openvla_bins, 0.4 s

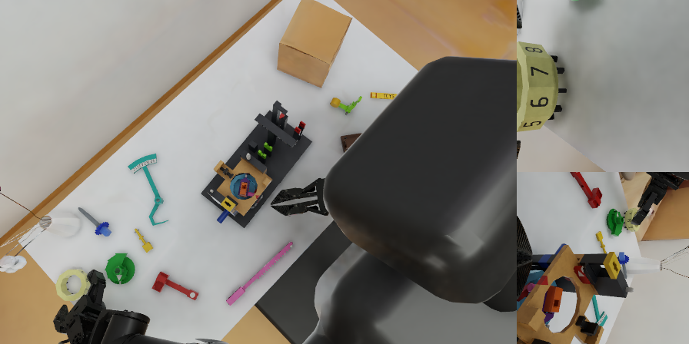R 43 82 911, -90 19 39, -12 -97 19, 3. L -496 307 976, -57 -27 77, -59 79 -15, 95. Camera 1049, 0 -20 -98

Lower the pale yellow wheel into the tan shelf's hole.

128 128 128 128 128 128 11 124 125 134 128 128 128 255
